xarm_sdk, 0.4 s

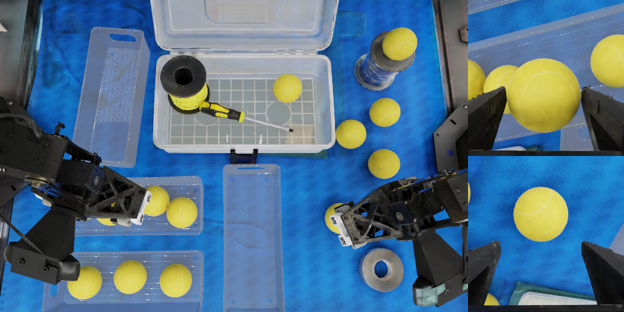R -111 -194 94, -6 16 -98, -37 91 18, 61. L -102 203 108, -18 -1 -98, 24 97 -5, 53. Camera -137 10 678, 20 0 -98, 1 -100 0
right.set_servo_cartesian([-111.5, -194.1, 93.8, 169.9, 0.3, -157.7])
right.set_gripper_position(836)
left.set_servo_cartesian([-101.7, 202.9, 108.3, -177.1, -10.2, 165.8])
left.set_gripper_position(719)

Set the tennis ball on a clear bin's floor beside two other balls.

right.set_servo_cartesian([-113.4, -188.6, 53.1, 170.1, 0.3, -157.9])
right.set_gripper_position(849)
left.set_servo_cartesian([-107.8, 204.0, 66.2, -177.2, -10.2, 165.3])
left.set_gripper_position(644)
